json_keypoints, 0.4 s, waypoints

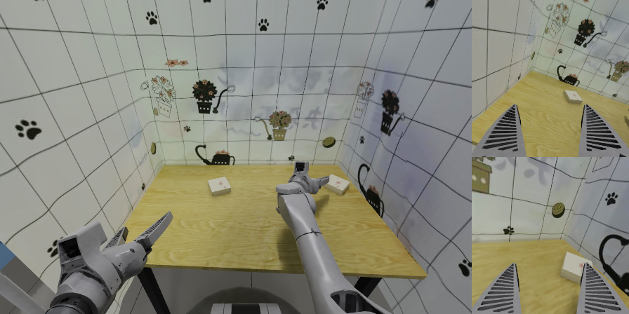R 558 -312 75, 76 -55 -35, -49 -83 27, 119. L 218 265 184, 94 2 -34, 13 -94 31, 118. Base. Camera -122 26 596, 85 0 -52, 0 -100 -1
{"right": {"points": [467.3, -245.7, 116.9, 592.1, -254.5, 57.0, 524.3, -370.0, 93.9]}, "left": {"points": [105.1, 262.8, 225.8, 226.6, 199.3, 205.6, 208.9, 329.9, 163.3]}, "base": [0.0, 0.0, 0.000]}

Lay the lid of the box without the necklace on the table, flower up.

{"right": {"points": [470.8, -328.2, 121.0, 590.5, -354.6, 56.1, 488.9, -449.4, 56.1]}, "left": {"points": [105.1, 262.8, 225.9, 226.6, 199.4, 205.7, 208.9, 330.0, 163.4]}}
